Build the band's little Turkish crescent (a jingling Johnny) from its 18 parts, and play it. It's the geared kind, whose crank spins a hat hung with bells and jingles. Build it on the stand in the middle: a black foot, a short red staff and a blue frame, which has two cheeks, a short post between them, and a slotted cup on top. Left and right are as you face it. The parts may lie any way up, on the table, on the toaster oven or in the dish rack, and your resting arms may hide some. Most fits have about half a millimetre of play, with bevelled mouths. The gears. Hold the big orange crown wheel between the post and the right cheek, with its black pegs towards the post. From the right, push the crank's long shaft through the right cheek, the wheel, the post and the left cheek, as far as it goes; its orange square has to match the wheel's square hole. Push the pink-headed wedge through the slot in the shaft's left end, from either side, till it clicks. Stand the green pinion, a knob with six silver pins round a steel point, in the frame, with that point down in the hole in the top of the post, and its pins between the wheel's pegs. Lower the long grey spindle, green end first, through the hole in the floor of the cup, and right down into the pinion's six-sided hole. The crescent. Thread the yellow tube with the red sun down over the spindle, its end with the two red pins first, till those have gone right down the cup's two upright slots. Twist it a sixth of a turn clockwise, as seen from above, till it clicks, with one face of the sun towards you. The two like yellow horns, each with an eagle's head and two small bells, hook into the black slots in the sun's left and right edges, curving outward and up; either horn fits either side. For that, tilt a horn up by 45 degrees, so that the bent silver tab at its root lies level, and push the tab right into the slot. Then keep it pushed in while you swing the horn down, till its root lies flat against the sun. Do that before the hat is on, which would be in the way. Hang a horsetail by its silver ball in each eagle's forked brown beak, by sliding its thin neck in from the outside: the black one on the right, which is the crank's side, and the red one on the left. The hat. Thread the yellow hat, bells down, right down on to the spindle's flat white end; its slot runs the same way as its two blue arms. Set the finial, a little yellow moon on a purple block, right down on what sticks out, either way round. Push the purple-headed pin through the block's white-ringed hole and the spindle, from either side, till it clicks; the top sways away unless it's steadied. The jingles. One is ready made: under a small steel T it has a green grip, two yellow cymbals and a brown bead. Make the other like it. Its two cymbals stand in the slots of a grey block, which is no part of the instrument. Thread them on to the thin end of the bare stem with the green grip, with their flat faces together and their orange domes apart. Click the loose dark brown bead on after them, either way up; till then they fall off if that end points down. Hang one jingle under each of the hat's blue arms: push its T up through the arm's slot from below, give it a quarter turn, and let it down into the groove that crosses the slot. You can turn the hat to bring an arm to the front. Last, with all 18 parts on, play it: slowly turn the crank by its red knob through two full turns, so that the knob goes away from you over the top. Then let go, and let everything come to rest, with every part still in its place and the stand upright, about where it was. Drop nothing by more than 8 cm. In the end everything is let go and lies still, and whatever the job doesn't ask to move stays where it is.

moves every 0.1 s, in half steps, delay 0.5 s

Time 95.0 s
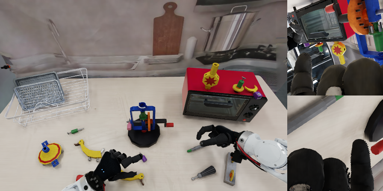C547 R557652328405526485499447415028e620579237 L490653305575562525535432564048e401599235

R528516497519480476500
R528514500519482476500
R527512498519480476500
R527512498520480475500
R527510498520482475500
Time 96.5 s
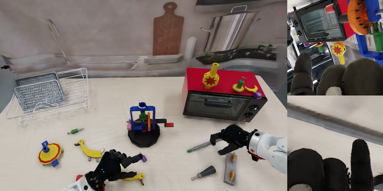C547 R575663325450582474523484404028e622575238 L490653305575562525535432564048e401599235

hold
hold
hold
hold
R495502529507494508500
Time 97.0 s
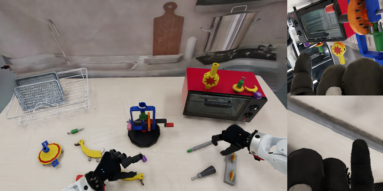C547 R578664325460589478527489404028e622574237 L490653305575562525535432564049e401599235

R491502554512490514500
R495500555511494511500
R498506544509498507500
R496514535507498508500
R494514523505498507500
R497516510
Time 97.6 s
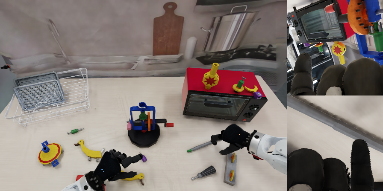C547 R576665329457588479532494406028e620577239 L490653305575562525535432564049e401599235

R495516503
R493516502
R496514502
R496512502
R496512502
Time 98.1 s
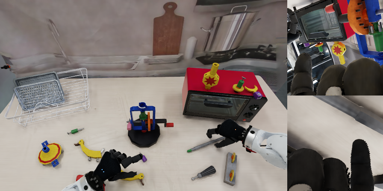C547 R576668336453586483534500406028e616584244 L490653305575562525535432564049e401599235

R494512501
R496506502
R498502503500500500490
R498504503500500500490
R499504502500500500477
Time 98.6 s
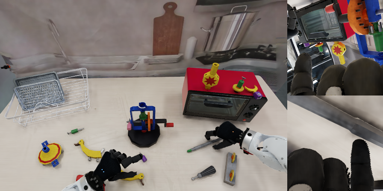C547 R575672335453586483535500406028e614586245 L490653305575562525535432564049e401599235

R500504500500500500481
R500504500500500497493
R498502499500500497493
R500502497500500500493
R501502496
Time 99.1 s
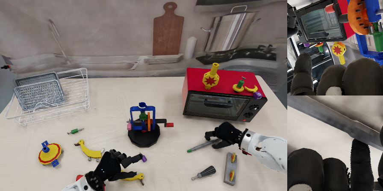C547 R574672336452586483535501406016e613587246 L490653305575562525535432564049e401599235

hold
hold
hold
R498476499 L500492500502498504500
R498452499 L500484503504498508500
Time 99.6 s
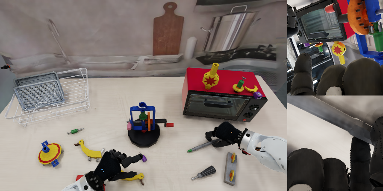C547 R574672336452586484534501406010e613587246 L490653305575562525535432564049e400599235

R488428506507500495493 L500482503505500509500
R477420507510498490493 L499484504507502508500
R471432505508496493493 L499486504505502507500
R461438505511496489493 L498488503504500508500
R452438506516496482493 L499486504504500508500
R448440505515494484493 L499486504505500507500
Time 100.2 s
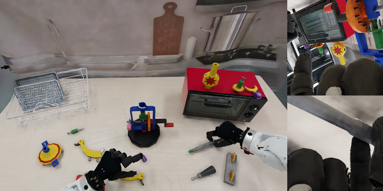C547 R574668335454587483534499406010e616584244 L490651306572564527537432564049e399598235

R448442505515494484493 L498486506505502507500
R449434510518496481493 L498488506504502508500
R451434510516494482493 L497488508504500508500
R450434512516494482493 L498486509504500508500
R449432516516494480493 L500486510504500508500
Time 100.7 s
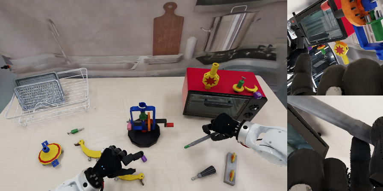C547 R566654335467594489537502407010e621575240 L490648307567568529542432560049e396595235

R449434516516494482493 L500486510505502507500
R448436518518492484493 L499488512505502507500
R445436518518492481493 L497490513505500509500
R448442515515494484493 L499490512504500508500
R446442513515492484493 L500488513504500508500
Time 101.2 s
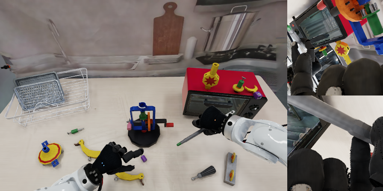C547 R555641335489599500542505409010e622573241 L489645309562572531548434558049e394592236

R445444515516492480493 L499486514505500509500
R445446515515492481493e469534536 L500486513504500508500
R446446511515494481493e467532538 L499488512504498508500
R444440512516494482493 L499486512505498509500
R444444509515492484493 L499486512505500509500
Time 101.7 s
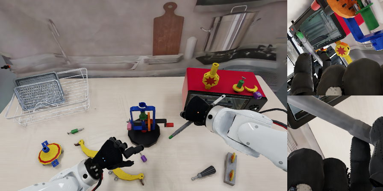C547 R544628339507599513547508412010e618577248 L489643312557575534553435555049e392590237

R451442507515494481493 L500484510505500509500
R452436506516494480493 L498486509505500509500
R449436506516492482493 L498486506504500508500
R454436507515492481493 L497486508504498508500
R455434505516494480493 L497484508504500511500
